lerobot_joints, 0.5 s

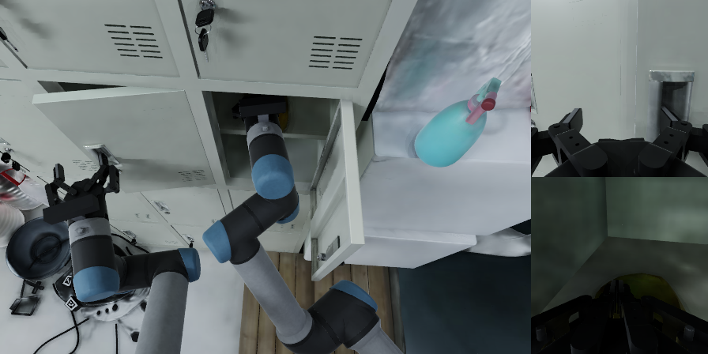R joints -317 -183 48 -66 61 10, 859 200 480, 93 20 -30, 21 -98 -1, 1. L joints -168 -69 105 -217 -79 0, 654 579 463, 92 40 0, 40 -92 0, 85. Camera 349 140 1120, 41 3 -91, 7 -100 0
{"right_j1.pos": -317.3, "right_j2.pos": -182.6, "right_j3.pos": 48.2, "right_j4.pos": -66.0, "right_j5.pos": 61.1, "right_j6.pos": 10.3, "right_grip.pos": 2, "left_j1.pos": -167.9, "left_j2.pos": -69.2, "left_j3.pos": 105.5, "left_j4.pos": -216.5, "left_j5.pos": -78.5, "left_j6.pos": 0.2, "left_grip.pos": 100}

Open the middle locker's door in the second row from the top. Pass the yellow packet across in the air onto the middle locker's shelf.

{"right_j1.pos": -317.3, "right_j2.pos": -182.8, "right_j3.pos": 48.2, "right_j4.pos": -66.3, "right_j5.pos": 61.1, "right_j6.pos": 10.3, "right_grip.pos": 0, "left_j1.pos": -173.4, "left_j2.pos": -75.0, "left_j3.pos": 113.8, "left_j4.pos": -218.6, "left_j5.pos": -63.6, "left_j6.pos": -0.2, "left_grip.pos": 100}
